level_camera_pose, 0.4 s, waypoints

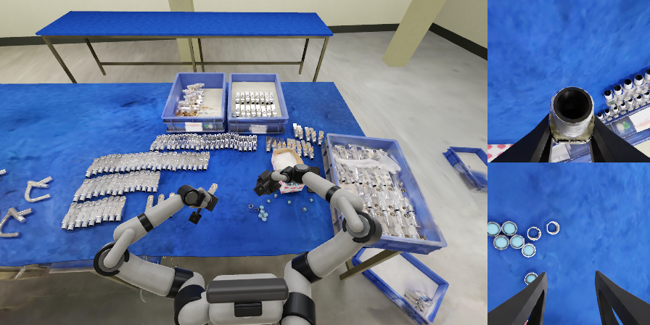R 95 852 530, -43 90 3, -65 -34 68, 42. L -163 879 493, -8 84 54, -88 -31 36, 28. Camera 1013, 1 77 63, 100 -2 0
R524713382457590503435466568042 L459720373492584554412469536028

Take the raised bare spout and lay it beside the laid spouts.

R540727391491599505435490575043 L430732377492585553400493496000
